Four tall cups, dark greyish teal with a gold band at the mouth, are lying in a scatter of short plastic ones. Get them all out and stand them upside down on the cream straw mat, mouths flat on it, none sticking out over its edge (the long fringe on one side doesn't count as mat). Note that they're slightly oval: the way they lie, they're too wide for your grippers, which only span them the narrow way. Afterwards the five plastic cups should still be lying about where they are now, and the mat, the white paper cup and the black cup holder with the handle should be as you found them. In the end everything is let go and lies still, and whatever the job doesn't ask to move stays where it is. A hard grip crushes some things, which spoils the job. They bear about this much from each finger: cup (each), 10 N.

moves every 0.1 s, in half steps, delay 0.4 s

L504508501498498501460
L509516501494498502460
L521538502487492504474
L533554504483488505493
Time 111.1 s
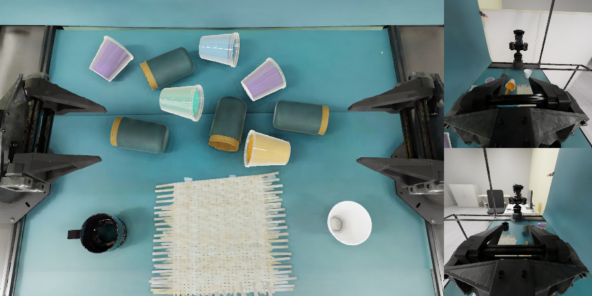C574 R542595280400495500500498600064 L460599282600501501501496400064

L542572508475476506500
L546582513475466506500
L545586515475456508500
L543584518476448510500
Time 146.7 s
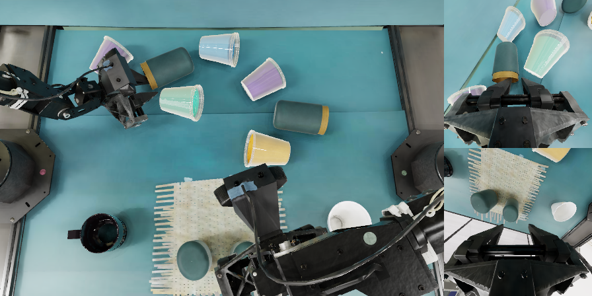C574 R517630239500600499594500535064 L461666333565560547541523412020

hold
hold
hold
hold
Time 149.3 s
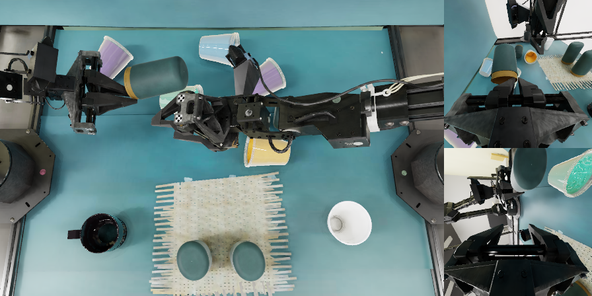C574 R474629294409541509541591500064 L459641313597523498497506400006

R503528510 L501500508
R503526510 L502502512
R503526510 L502500514
R504520507 L502500512
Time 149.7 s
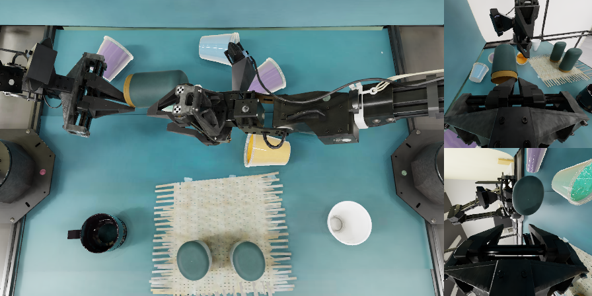C574 R472629297407535511535594499064 L459640309597521485483506402006

R504514505 L502500512
R503506501 L500500513
R502504499 L500502506
hold
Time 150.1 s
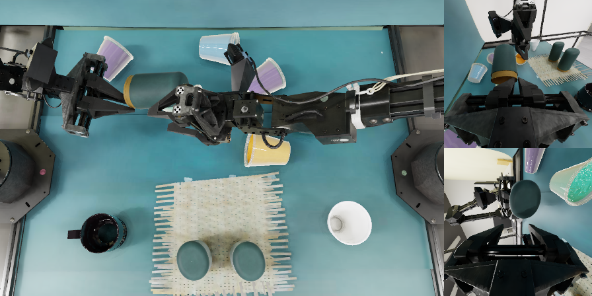C574 R472631298407536512536593498064 L459640308596521484482505402006

hold
hold
hold
R500502500497502503500
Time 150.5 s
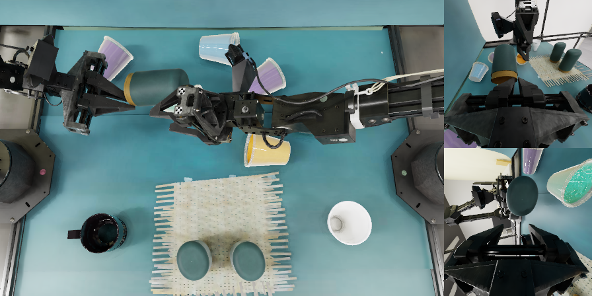C574 R473632298408537512537593499064 L459640310597521485484504401006

R500504500491504505500
R500506500484506509500
R500508500478508511500
R501508497482506510500
R501506497486504509500
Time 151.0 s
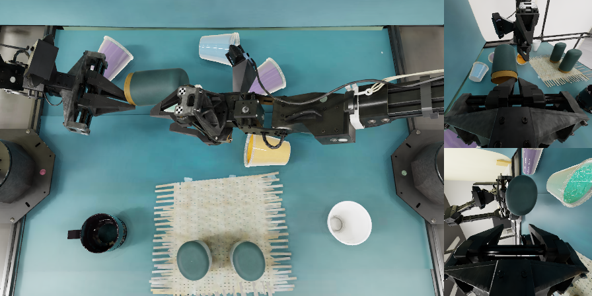C574 R473633298408536512536593498064 L459640310597521485484504401006

R499502498491502505500
hold
hold
hold
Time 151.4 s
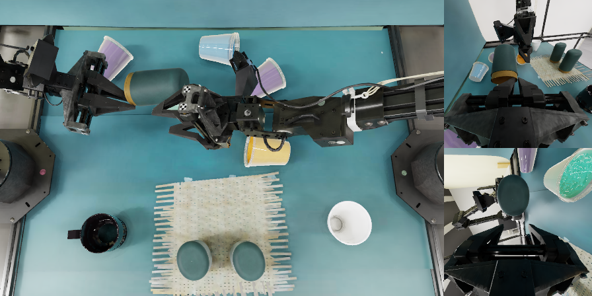C574 R473634298406532512531594487064 L459640310597521485484504401006

R502500518498504501500
R507502536500508500500
R511502560500512500500
R513502575500514500500
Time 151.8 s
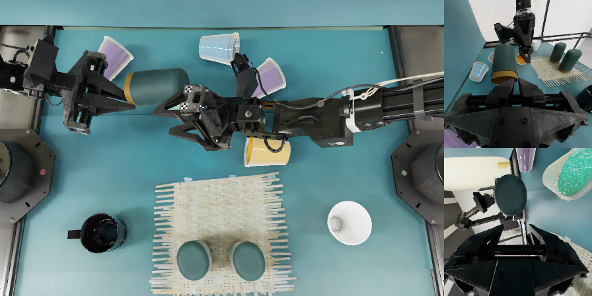C574 R473634298406531512529594485064 L459640310597521485484504401006

R515500573500514500500
R514500565500514500500
R511498543500510500500
R507498529
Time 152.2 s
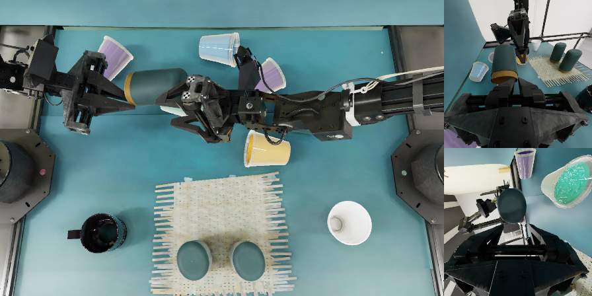C574 R474634305406531516528594483064 L459640310597521485484504401006

R505498515
R502498508
R501496502
hold
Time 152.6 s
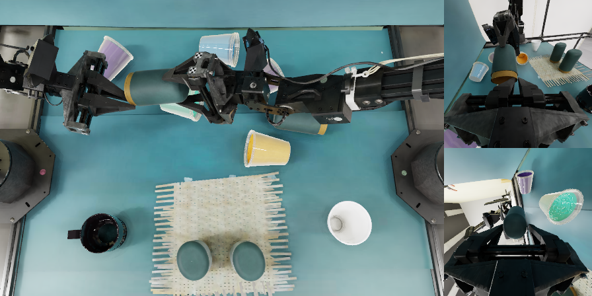C574 R476634315408531523527594481064 L459640310597521485484504401006

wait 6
R500498500500500500489
R500498500501500502489
R500500500500500500494
R501496502
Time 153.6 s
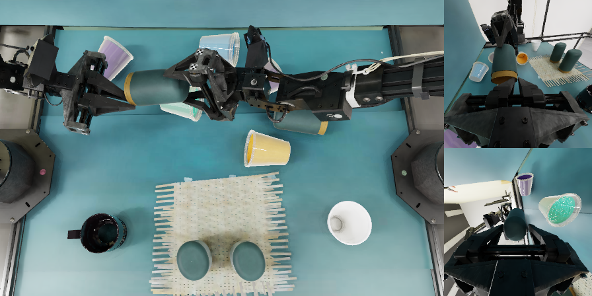C574 R476635316408531524527594481064 L459640310597521485484504401006

hold
hold
hold
hold
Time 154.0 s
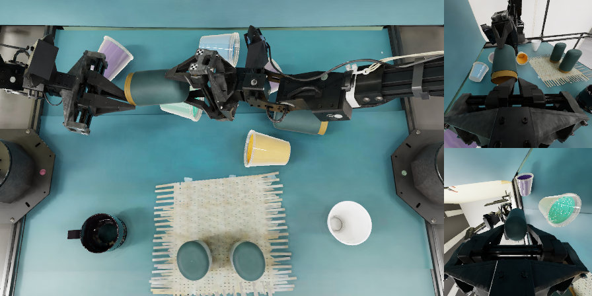C574 R476635316408531524527594481056 L459640310597521485484504401006

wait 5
L500500500500500500519
L500500500500500500519
R500496500 L500500500500500500511
R498496501
hold
hold
hold
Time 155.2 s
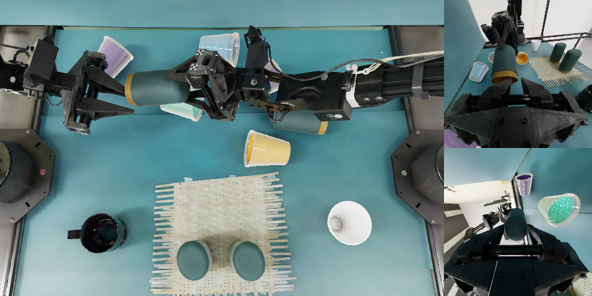C574 R476635316408532524528594481056 L459640310597521485484504401023

R507492496501500496500 L482496504501494497500
R517484493501498491500 L464492507502486493500
R529478474504494480500 L454484506491474490500
R542478461503490470500 L451478503480466490500
R549480436502484460500 L479476494461470489500
R552486419502480453500 L505476490447474492500
R550492406503478449500 L524480482441478492500
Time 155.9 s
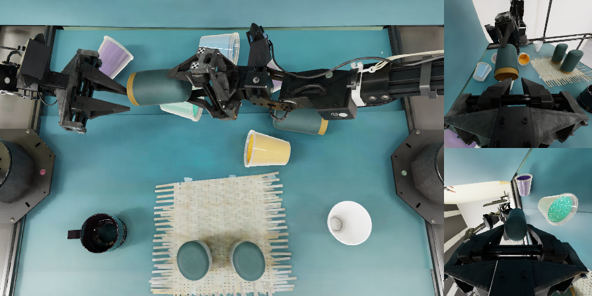C574 R478633316409535524531593481056 L456639311598518490489505401024

R546494408502478447500 L527482481441480492500
R541494409503480449500 L526482483439480494500
R541498411505480448500 L527484485440480496500
R537506413506482448500 L527484485440480496500
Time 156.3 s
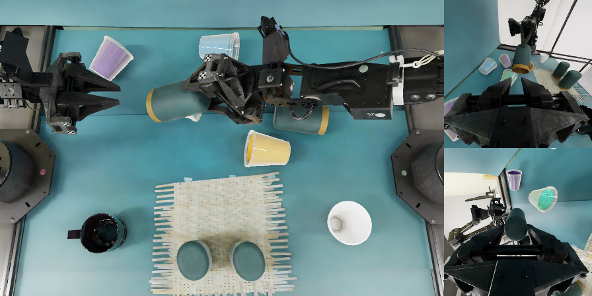C574 R488630307419556518554583486056 L453633312599511505507480402024

R535508413506484448500 L527484485440482496500
R533518412506486448500 L526482490441480498500
R532528414508486445500 L529476493442480497500
R532534416510486444500 L533474492442480497500
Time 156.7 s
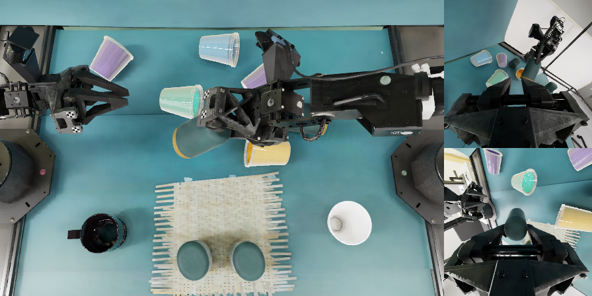C574 R496630292439579511579561496056 L458629310599510514517445418024

R532536416512488444500 L535474491441482498500
R529550428511490450500 L535474491443484499500
R528566435509490457500 L533474492447484498500
R520572456507494470500 L529478493458486499500
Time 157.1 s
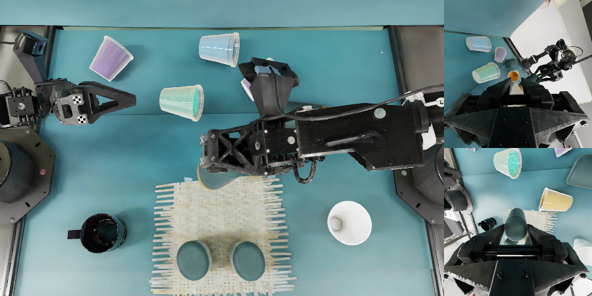C574 R503632278465593510594534506056 L463627307597515521524418448024

R512572473507496481500 L525478492464488499500
R507558483505500488500 L523480493472492498500
R508550491505500490500 L520482491477494499500
R508536493504500492500 L515486493487496498500
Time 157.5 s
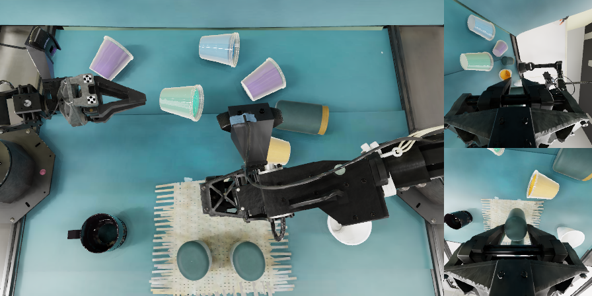C574 R509640266491599514599507515056 L468623306594523525528405483024

R509526495504500492500 L511488494
R510518497502502493500 L507490496
R510516497503502495500 L508492498
R510516497503502495500 L508492498504504501500
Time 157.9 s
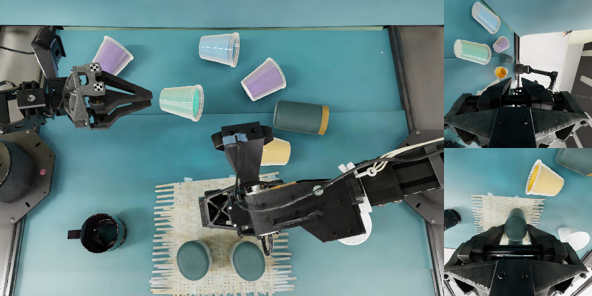C574 R509647263495599515599502517056 L470621305592527527528404503024

R507516496503502495500 L508494498504504501500
R508512498 L504496499
R504508499
R504506499
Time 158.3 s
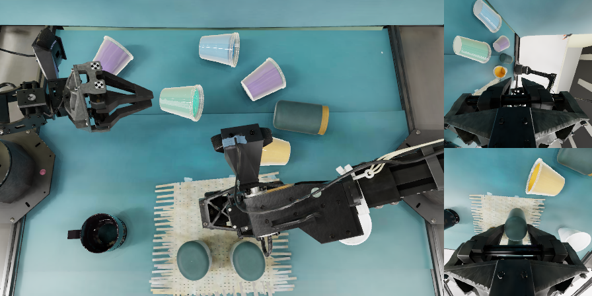C574 R509648263495599516599502517056 L471621305592528527527404506024

R500502500
hold
hold
hold
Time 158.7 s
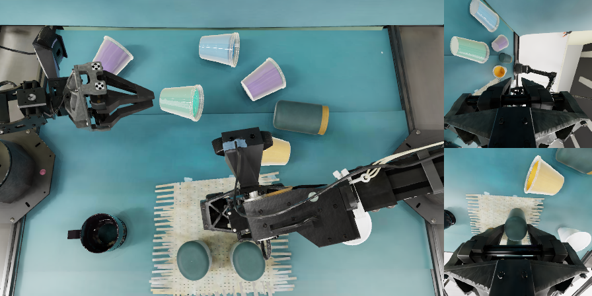C574 R510650263497599517599500516056 L471620305593527526527404504024

hold
hold
hold
hold
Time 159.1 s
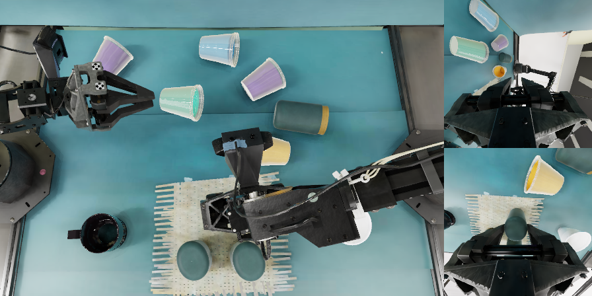C574 R510650263497599517599500516056 L471620304593527526527404503024

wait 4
R500500500500500500509
R500498500500500500509
R500498500500500500506
hold
hold
hold
R498478501
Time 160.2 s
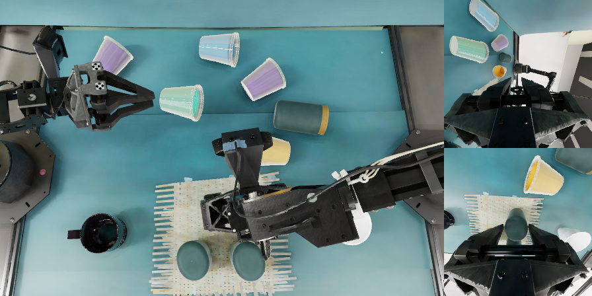C574 R510650263498599517599499516063 L471620304593527526527404504024

R500460500
R496418508501494502500
R493380513500488506500
R499376542504468513500
R502394566510452518500
R531442578513446521500
